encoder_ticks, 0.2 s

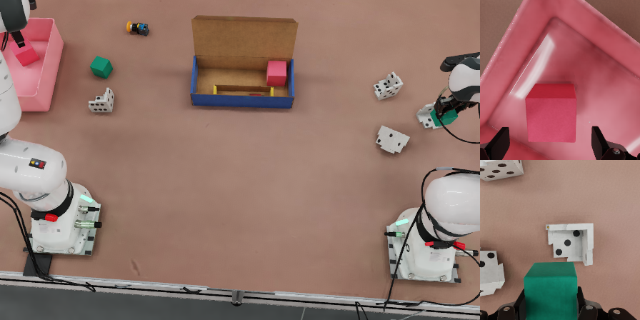R joints 8 -17 -23 -163 -11 146 -20, 347 -601 127, 0 0 -100, 28 -96 0, 51. L joints -10 28 34 -113 -9 134 80, 539 794 106, -9 10 -99, -78 -63 0, 84. Camera -302 3 1166, 39 1 -92, 7 -100 2
2140,1855,1786,194,1928,3707,1816,51,1940,2367,2432,757,1947,3576,2957,84

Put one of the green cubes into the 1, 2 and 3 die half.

2155,1897,1783,205,1947,3737,1809,11,1947,2381,2426,756,1938,3589,2962,84
